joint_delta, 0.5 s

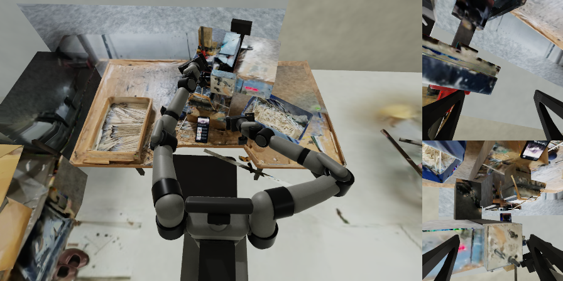R joints -71 65 -69 -127 -83 -13 -40, 504 -93 328, 84 19 -51, -22 98 1, 89. L joints -71 10 -33 -49 -91 -13 -41, 770 134 432, 91 16 -38, -31 87 -39, 90. Camera -154 13 1192, 52 2 -86, 2 -100 -1

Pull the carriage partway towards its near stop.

L507579435403604461413499
